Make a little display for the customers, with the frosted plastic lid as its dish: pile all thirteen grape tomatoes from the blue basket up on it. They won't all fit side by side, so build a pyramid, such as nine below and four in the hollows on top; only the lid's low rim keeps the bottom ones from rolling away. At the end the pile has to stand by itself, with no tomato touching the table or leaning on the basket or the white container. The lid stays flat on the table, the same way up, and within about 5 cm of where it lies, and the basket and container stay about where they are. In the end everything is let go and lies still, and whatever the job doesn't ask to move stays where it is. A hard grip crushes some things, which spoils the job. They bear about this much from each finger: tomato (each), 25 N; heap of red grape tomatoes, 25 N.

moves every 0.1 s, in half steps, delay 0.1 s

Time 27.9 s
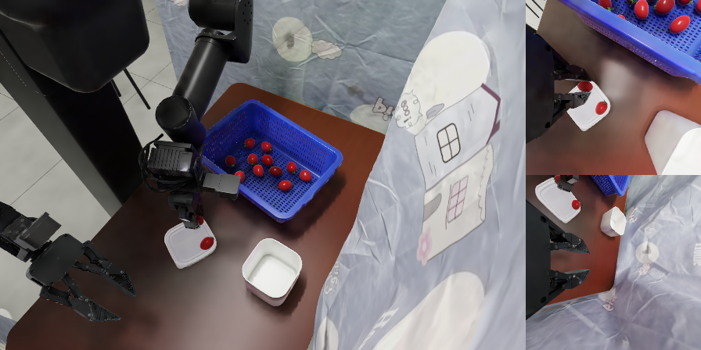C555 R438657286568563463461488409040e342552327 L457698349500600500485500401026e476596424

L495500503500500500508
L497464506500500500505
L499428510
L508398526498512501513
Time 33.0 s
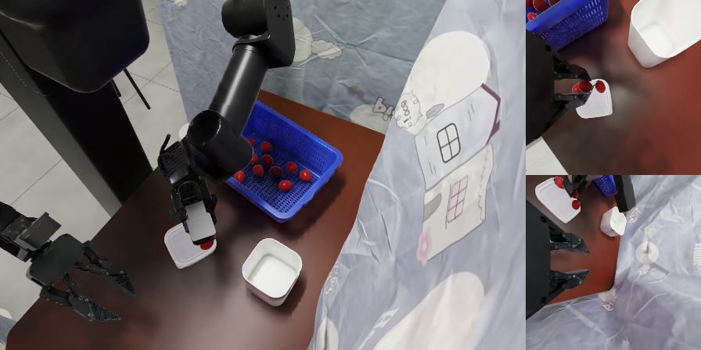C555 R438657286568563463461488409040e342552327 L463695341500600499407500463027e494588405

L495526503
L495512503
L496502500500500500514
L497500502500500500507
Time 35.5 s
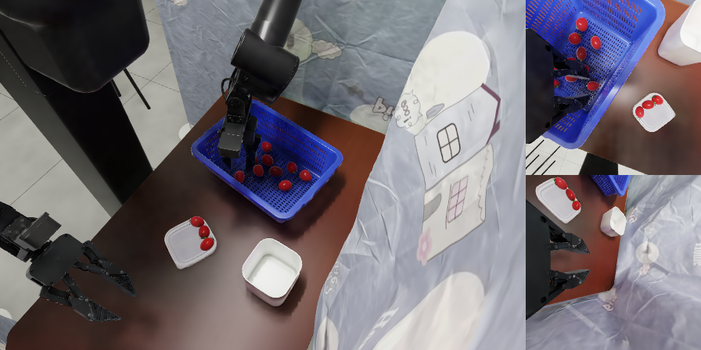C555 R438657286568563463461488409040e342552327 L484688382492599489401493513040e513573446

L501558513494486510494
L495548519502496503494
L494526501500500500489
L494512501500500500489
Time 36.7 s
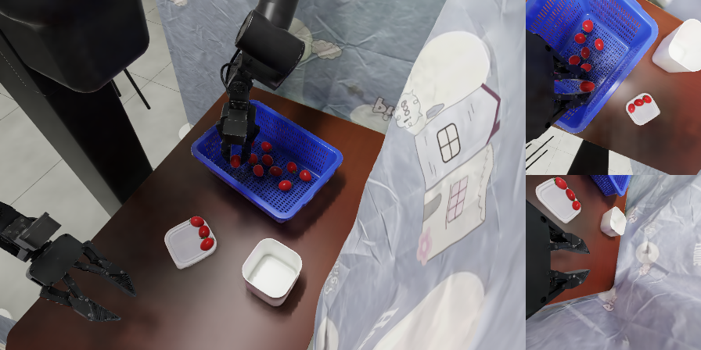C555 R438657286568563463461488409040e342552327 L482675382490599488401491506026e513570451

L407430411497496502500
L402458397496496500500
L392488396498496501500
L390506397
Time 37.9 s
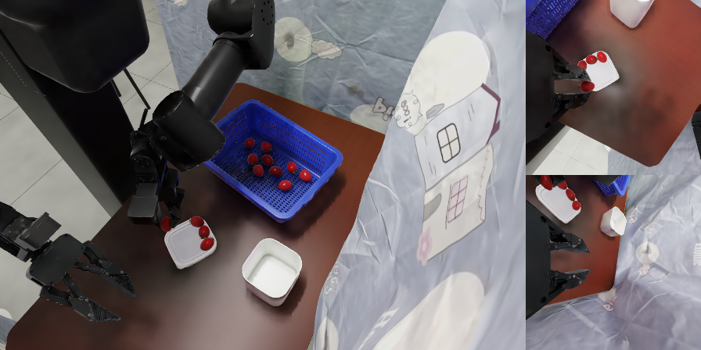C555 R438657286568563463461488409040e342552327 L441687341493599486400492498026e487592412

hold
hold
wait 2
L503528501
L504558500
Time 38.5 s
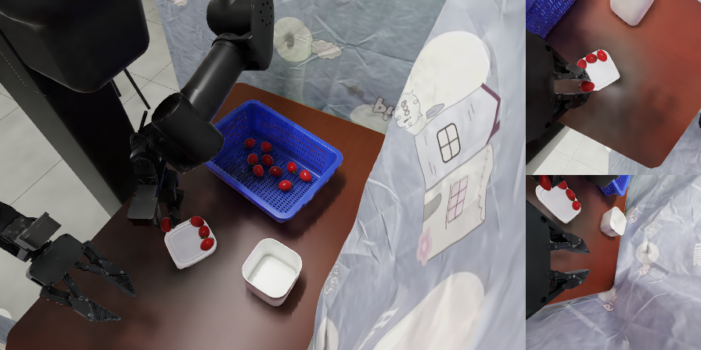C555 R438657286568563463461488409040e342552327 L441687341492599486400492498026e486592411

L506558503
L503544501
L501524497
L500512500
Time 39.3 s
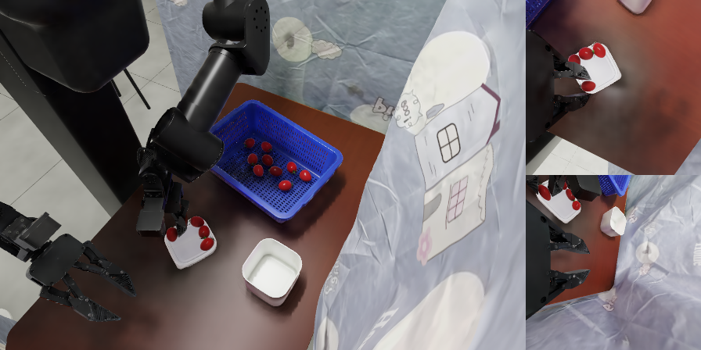C555 R438657286568563463461488409040e342552327 L442697341493599486400493498034e485593409

L545398518503488498507
L573392534510478497507e506504566
L602410545513470495505e505502569
L610428550513466495500
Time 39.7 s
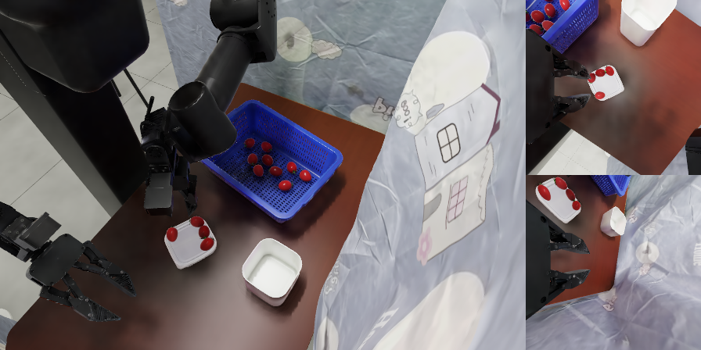C555 R438657286568563463461488409040e342552327 L455675348497600493401496485040e489592420

L626452559515464489500
L633466559515462487500
L636482564516460484500
L640490562516460484500e596446542
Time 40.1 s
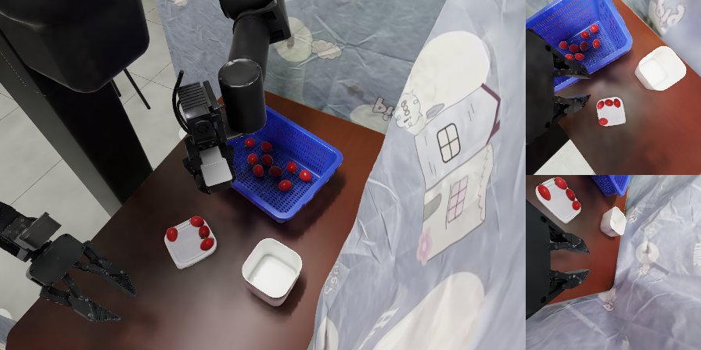C555 R438657286568563463461488409040e342552327 L479667359505600504409506459040e496589430

L651500565514464480500
L656504562512464477500
L643520563511464480500
L640530562512466481500e536470518
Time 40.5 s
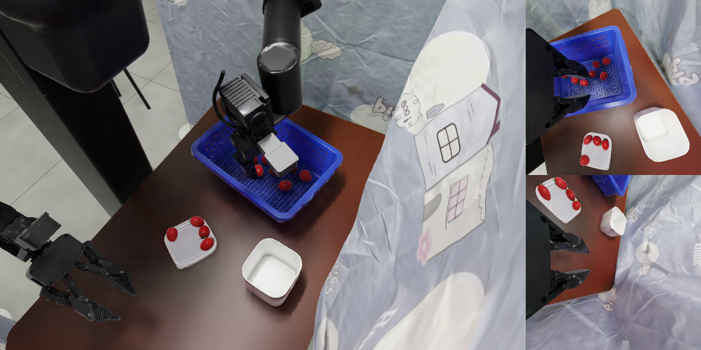C555 R438657286568563463461488409040e342552327 L504668370514598515422520441040e506582436

L625548560511470482500e531476505
L617560555508474482500
L574564540506482490500
L543560526503488494500
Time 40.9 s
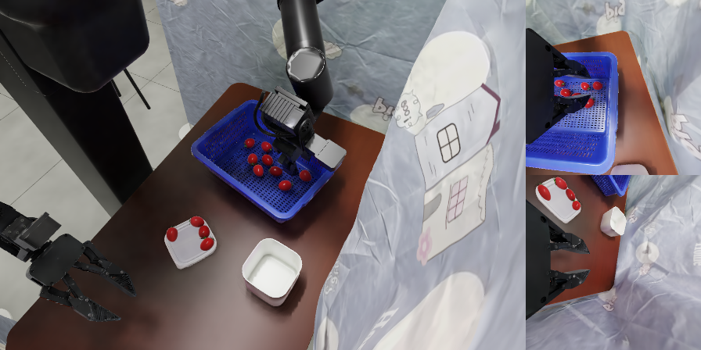C555 R438657286568563463461488409040e342552327 L529680383522594525440533427040e510579437

L513532506
L502510503
hold
hold
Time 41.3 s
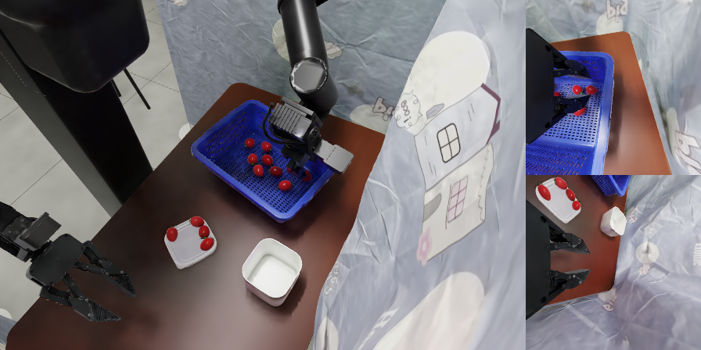C555 R438657286568563463461488409040e342552327 L531685383523594525442534426040e510580434

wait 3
L496530505504510502500
L494560510506520506500
L499558510505514504494
L507542505503504501494
L509522499502500499489
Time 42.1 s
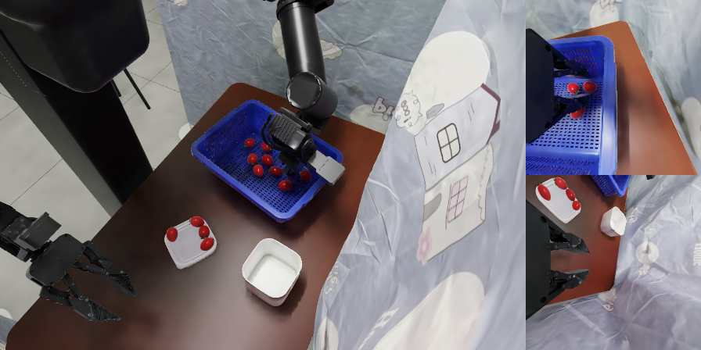C555 R438657286568563463461488409040e342552327 L530696385522594526435534432036e509581431

L506508499500500500489
L505500497499500498489
L504496500499500498493
L495460491500498500494
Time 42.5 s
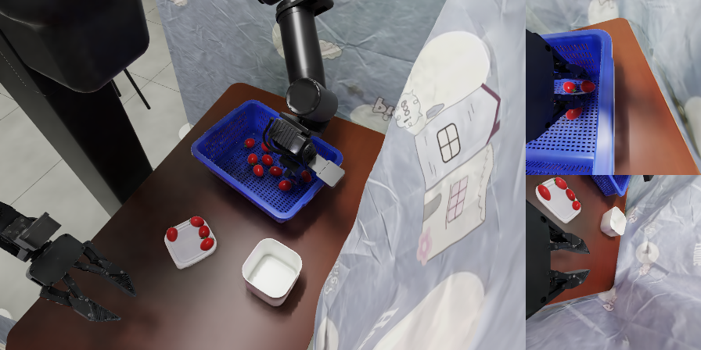C555 R438657286568563463461488409040e342552327 L531697385523594526435534432028e509581430

L485426486500498500494
L462402466493490500494
L439394462489482502504
L410408452486478504500
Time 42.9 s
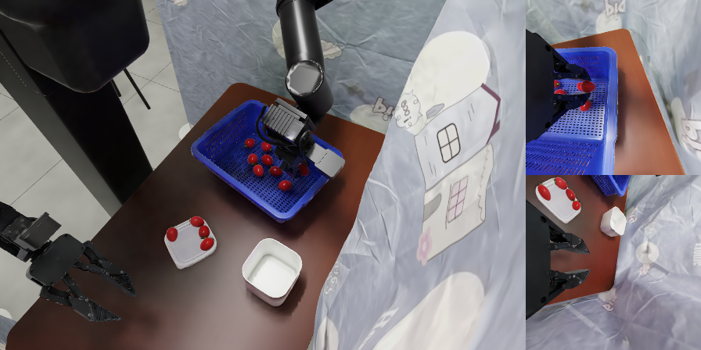C555 R438657286568563463461488409040e342552327 L525681381521594526439533428028e510580435

L396422447484474505500
L376444445483470507500
L388454447485474502500
L387470440485472502500
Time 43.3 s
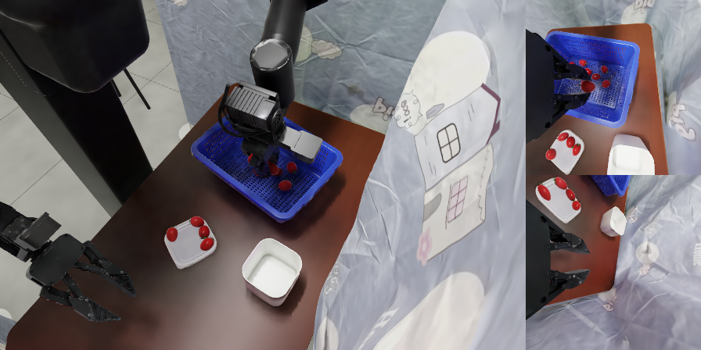C555 R438657286568563463461488409040e342552327 L500667369512598518458521412028e511578435

L376482437487472505500e506506427
L369498437488472507500e478528425
L370508434486472508500
L365530442487470510500
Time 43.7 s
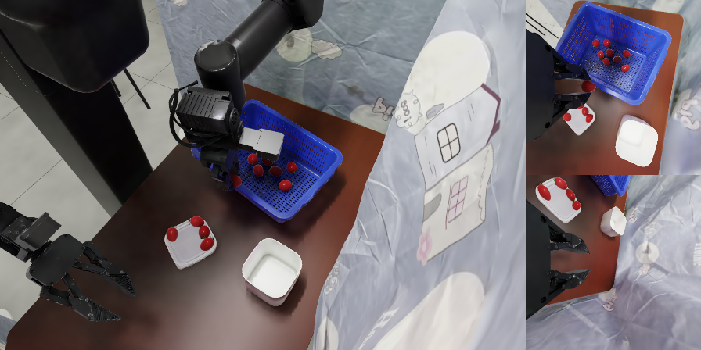C555 R438657286568563463461488409040e342552327 L476665356506599510479511403028e508582423

L360546449491470512500
L375568459494474513500e407546454
L392582465494478510500e410536460
L435578484499486505500
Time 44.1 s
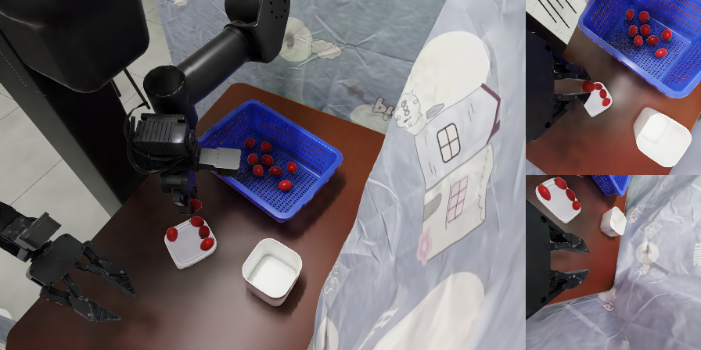C555 R438657286568563463461488409040e342552327 L454678346498600503499503400028e492591415

L460566495500492504500
L488538500
L496512500
hold
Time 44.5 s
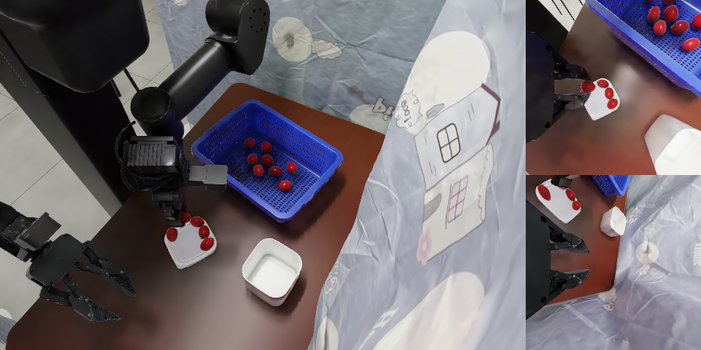C555 R438657286568563463461488409040e342552327 L449687346496600503502503400028e485593413

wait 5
L497504499490474510500
L495510496479448524500
L493532508485452522500
L493550511493466516500
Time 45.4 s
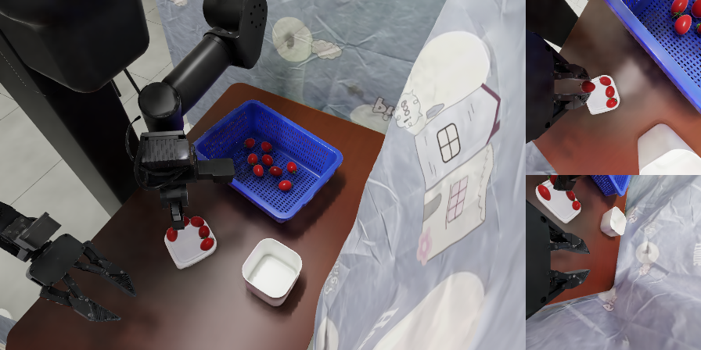C555 R438657286568563463461488409040e342552327 L448689343486598490527494404028e482594420

L490546506498484508500
L494538506
L497522499
L500510500e487502501
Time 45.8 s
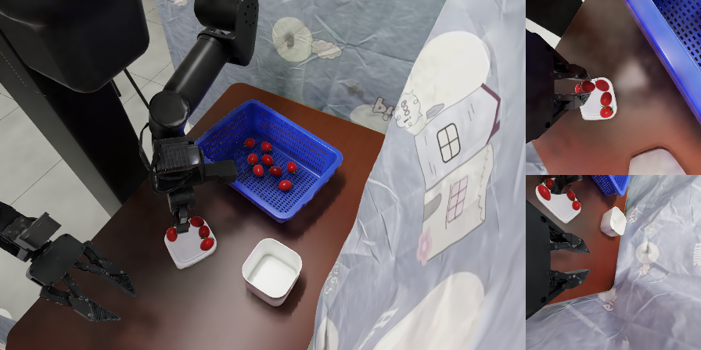C555 R438657286568563463461488409040e342552327 L447697344483598488534494406028e478595422

L500502500500500500514e490502503
L497500502501500502508
L507462505500500500505
L518428508
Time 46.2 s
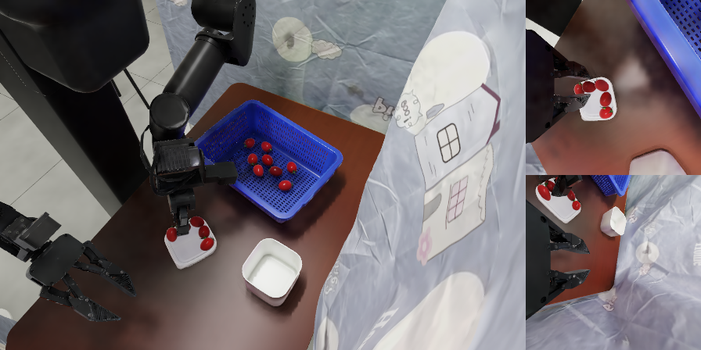C555 R438657286568563463461488409040e342552327 L447696344482598488534494406036e478595423

L548404516501504497504
L574394524504510495500
L608408530503512494500
L621424534504514495500e584460549
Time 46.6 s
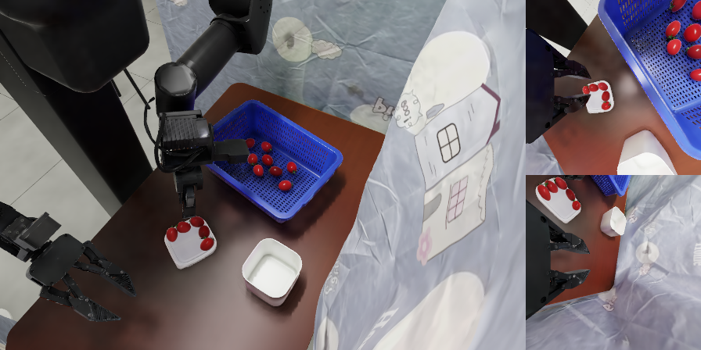C555 R438657286568563463461488409040e342552327 L458675349482598491528497404040e490591431

L640448546506514494500e584452553
L644460546505514493500
L649480557505514488500
L649490557502514483500
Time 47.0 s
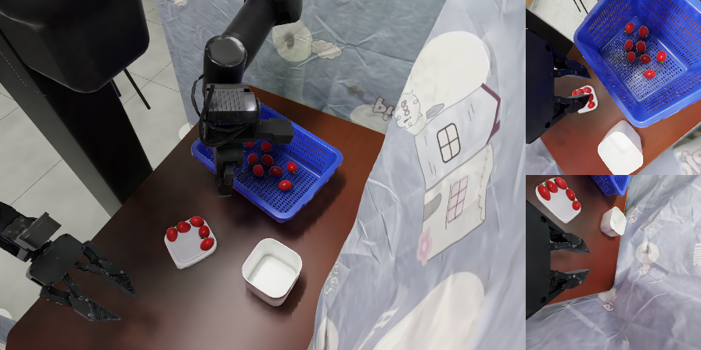C555 R438657286568563463461488409040e342552327 L483667359484599497516500401040e504582441

L642512566501512481500
L636526567501512481500
L616552569504510484500
L598570561504508486500
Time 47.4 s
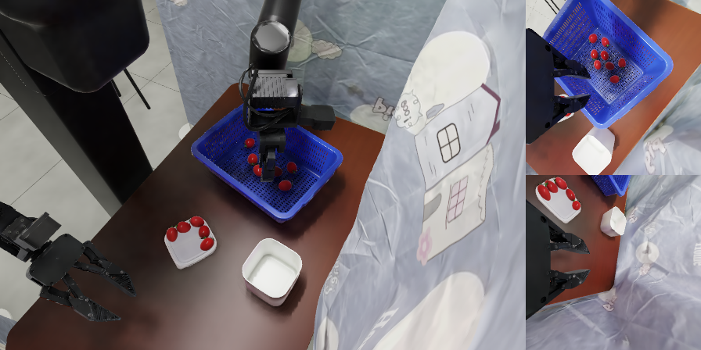C555 R438657286568563463461488409040e342552327 L508673371496600498507498400040e512573449

L556572541504506491500
L531566526504504495500
L506536506
L502512503
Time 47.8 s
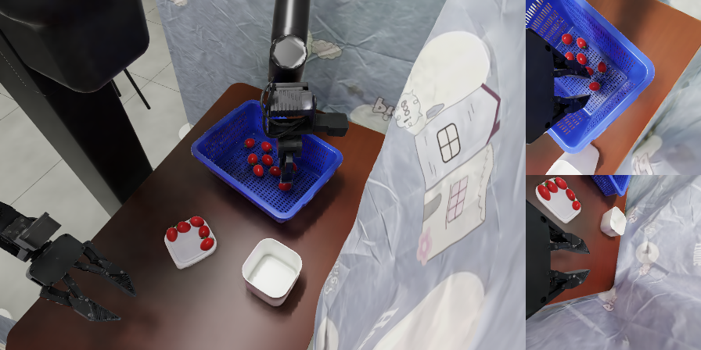C555 R438657286568563463461488409040e342552327 L515685376499600499504499400040e512572449

hold
hold
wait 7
L503528501502490499500
L506558499501480497500
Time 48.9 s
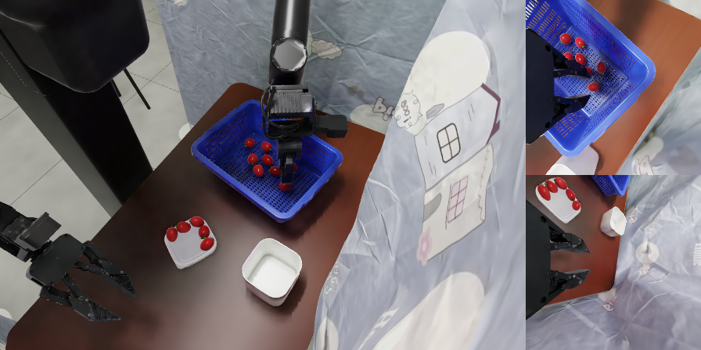C555 R438657286568563463461488409040e342552327 L516686376500600499505499400040e512573448

L496562500502486499494
L489548502501496502494
L493528500501500502489
L493514504501500502489
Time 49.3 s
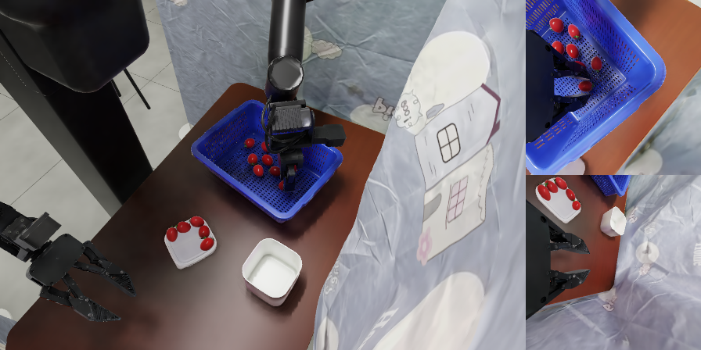C555 R438657286568563463461488409040e342552327 L517696376502600500512500401035e509577443

L492504502501500502489
L492500502501500502493
L491464501501500502495
L489430497498500501495
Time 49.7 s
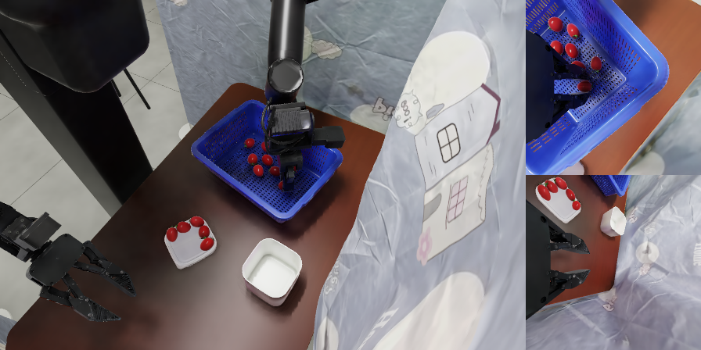C555 R438657286568563463461488409040e342552327 L516695376501600501512501401028e509577443

L479398480494508501495
L468380468492514502505e503476542
L440394444490520503500e495494519
L416418435490522506500
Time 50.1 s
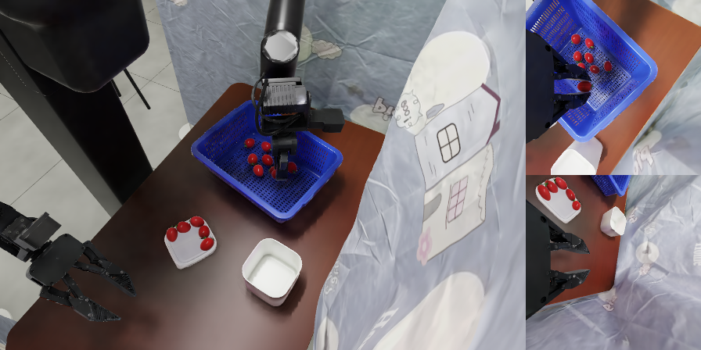C555 R438657286568563463461488409040e342552327 L511676372500600498505498400028e511574449

L390446425490526506500
L386462418489528504500
L378478413487528505500
L378490413487528505500
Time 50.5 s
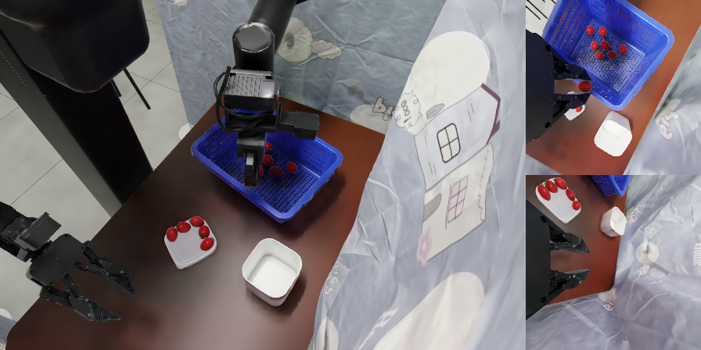C555 R438657286568563463461488409040e342552327 L489665355497599490485490402028e508579442

L378504416487530505500
L379514415489530504500
L385530416489526504500
L388542417489526504500
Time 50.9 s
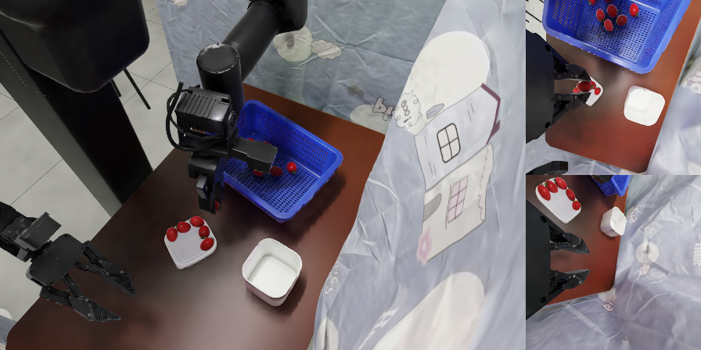C555 R438657286568563463461488409040e342552327 L467668337492598482467481408028e502586428

L405566435492522502500e440532433
L421580444491518501500e437528439
L448578470497512502500
L469566486498508501500
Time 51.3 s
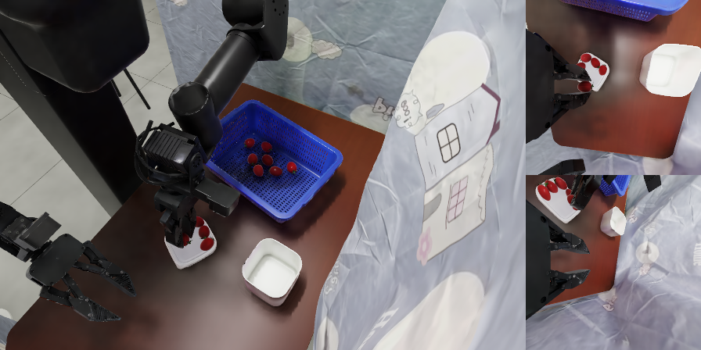C555 R438657286568563463461488409040e342552327 L453680326489597478456475414028e494590416

L490536494
L492512502
L494500501
L494500501
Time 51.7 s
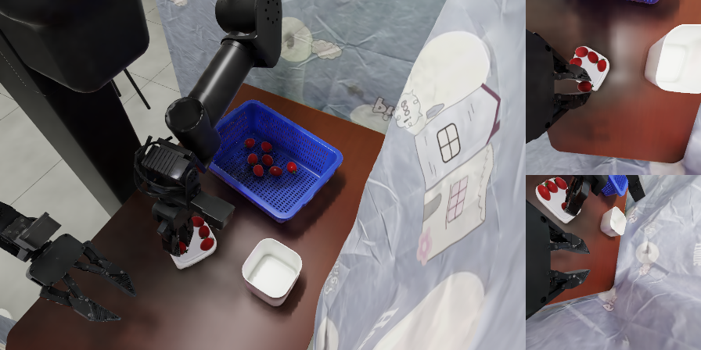C555 R438657286568563463461488409040e342552327 L451686325489597477454475415028e491591413

L494500501
L497500502
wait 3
L499528494499500503500
L500556488
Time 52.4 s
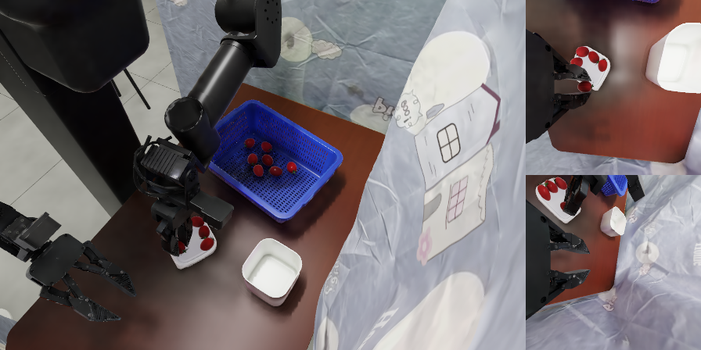C555 R438657286568563463461488409040e342552327 L451687325488597477454474415028e490591412

L503556494
L497544495
L496526498
L497512499
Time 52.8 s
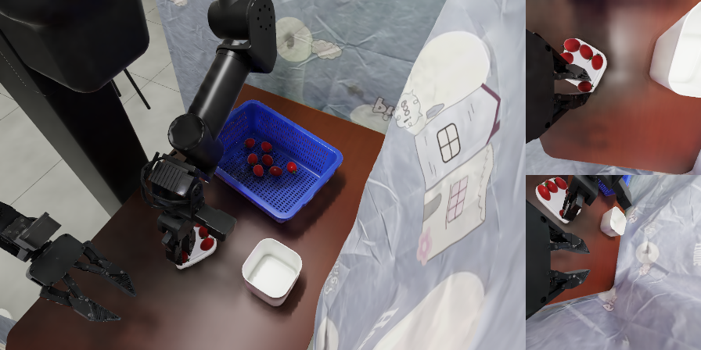C555 R438657286568563463461488409040e342552327 L451697323487596477454474415028e487592408

L497502499500502500514
L498498501500502500507
L508458509500500500505
L518420520
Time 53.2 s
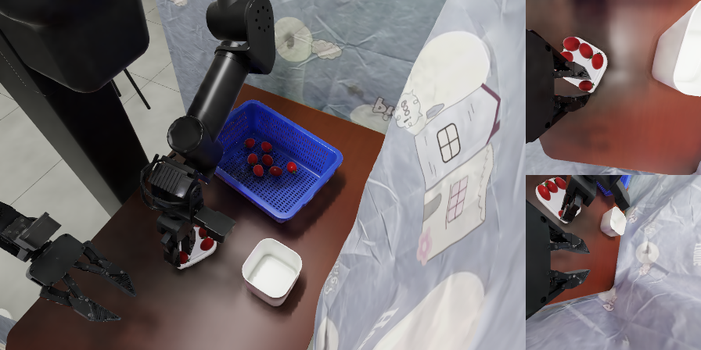C555 R438657286568563463461488409040e342552327 L450695325487597478453474415035e488591411

L548396539502502496507e546492580
L573388562506504494506e553484592
L590408584506504494505
L598428598508506493500
